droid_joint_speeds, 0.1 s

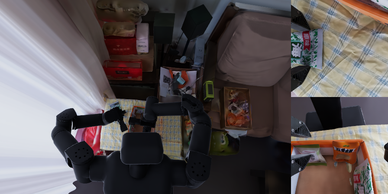R joints -76 -16 110 -99 -86 67 8, 197 -18 91, -41 5 -91, 90 -10 -41, 36. L joints -55 47 -105 -101 -49 16 -59, 366 208 11, 22 12 -97, -50 87 0, 74. Camera 38 -21 1417, 33 2 -94, 7 -100 0

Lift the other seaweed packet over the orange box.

[-0.04, -0.05, -0.07, -0.15, -0.18, 0.08, -0.15, 0.65, -0.01, 0.01, 0.00, -0.01, 0.00, -0.01, 0.01, 0.39]
